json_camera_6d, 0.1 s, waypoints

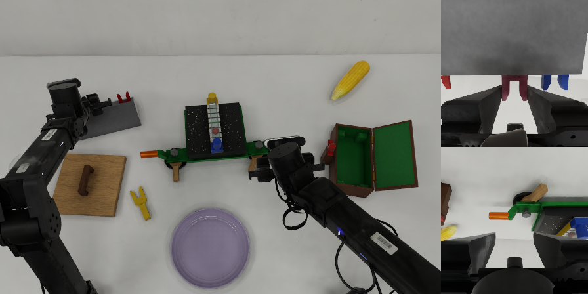R 145 31 833, -5 -30 95, -100 9 -2, 53. L -395 -129 974, -21 -39 90, -96 25 -12, 34. Camera 885, -2 -47 -88
{"right": {"position": [0.145, 0.031, 0.833], "rotation": [0.082, 0.950, 0.301, -0.995, 0.093, -0.024], "gripper": 0.053}, "left": {"position": [-0.395, -0.129, 0.974], "rotation": [0.176, 0.887, 0.427, -0.961, 0.249, -0.121], "gripper": 0.034}}

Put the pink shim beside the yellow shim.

{"right": {"position": [0.146, 0.031, 0.833], "rotation": [0.078, 0.949, 0.307, -0.996, 0.089, -0.024], "gripper": 0.054}, "left": {"position": [-0.398, -0.174, 0.920], "rotation": [0.179, 0.868, 0.463, -0.962, 0.253, -0.104], "gripper": 0.000}}
